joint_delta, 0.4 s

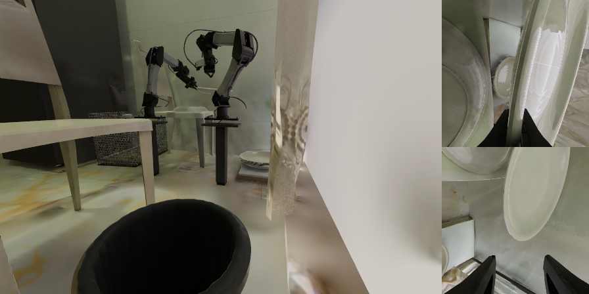R joints 59 51 64 -57 38 -60, 204 -108 672, 82 18 -55, 53 12 84, 40. L joints -5 104 94 -51 45 -30, 418 95 597, 28 -73 -62, 9 -62 78, 7. Camera -973 -550 456, 93 30 -23, 30 -95 0

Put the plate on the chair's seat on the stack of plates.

R500500500499500500499 L492499503454579488493
